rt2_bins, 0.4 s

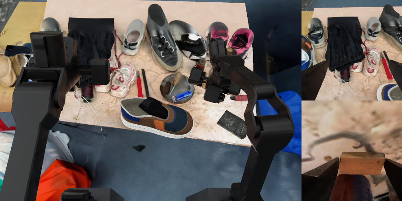R 447 -212 19, 26 -9 -96, 32 95 0, 59. L 355 228 289, 77 0 -64, -2 -100 -2, 85. Camera -11 42 803, 45 -2 -89, 0 -100 2

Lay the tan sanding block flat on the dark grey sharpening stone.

0 127 128 133 128 127 128 98 128 128 128 128 128 128 2
